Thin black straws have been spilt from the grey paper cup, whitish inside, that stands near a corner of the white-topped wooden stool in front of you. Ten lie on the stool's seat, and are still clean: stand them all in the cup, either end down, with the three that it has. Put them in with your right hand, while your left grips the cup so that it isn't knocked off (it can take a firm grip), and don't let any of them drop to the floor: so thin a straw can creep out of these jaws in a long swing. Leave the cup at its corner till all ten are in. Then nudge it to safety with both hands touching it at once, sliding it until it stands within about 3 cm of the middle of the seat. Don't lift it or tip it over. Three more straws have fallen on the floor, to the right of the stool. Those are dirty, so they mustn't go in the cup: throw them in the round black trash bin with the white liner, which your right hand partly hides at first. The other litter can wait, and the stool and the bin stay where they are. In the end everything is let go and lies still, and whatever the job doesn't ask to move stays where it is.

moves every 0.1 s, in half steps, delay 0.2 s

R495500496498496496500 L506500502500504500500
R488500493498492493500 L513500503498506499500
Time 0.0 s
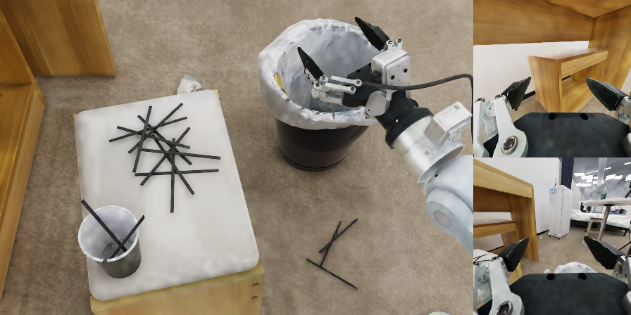C559 R533649389449493586586497551101e631673258 L411662280422501562562507578102e541674178

R477496487499484486500e558480553 L527502505497512497500e470480433
R470500480495478481500e568474569 L539500509497518497500e456470412
R458498473495472472500 L553504515494524498500
R455496470494468469500 L558502517494526495500
R453486472496466471500 L557500513494526495500e454456421
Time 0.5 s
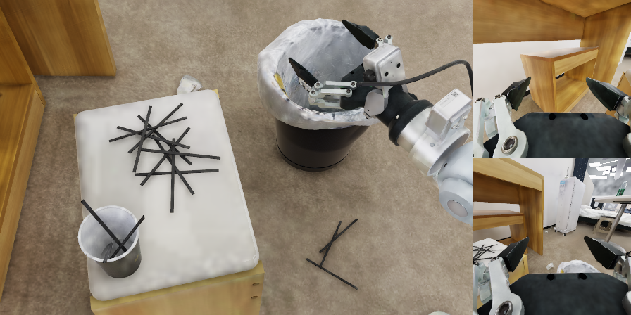C559 R528651386438504578578490562101e640670268 L417663282429504570570507571102e536670167

R455488473496468471500 L557500513494526498500e444450417
R454486475496468471500 L561504517494528498500
R452488473496466471500e539430657 L563504515494528495500
R452486476496466471500e567354695 L557502513495528496500
R457498477497466466500 L557502513495528496500
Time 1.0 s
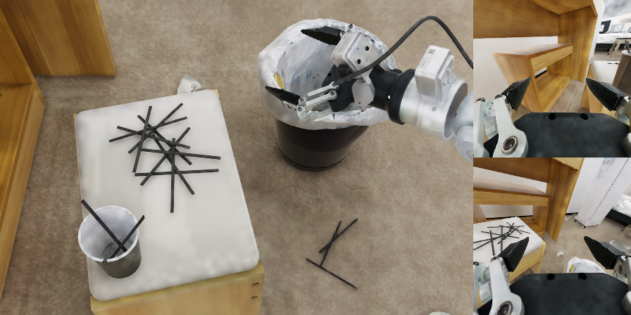C559 R516651377422529555551479584101e647662294 L433664287448510585586506551102e527661151

R460502480499466463500 L555502512493526496500
R460502480497468466500e485316646 L557502513493526496500
R460500485498468467500e462330622 L558500514495526496500
R461498488497468466500 L557504513495526496500
R454498480494464464500e418334599 L557504513495528496500
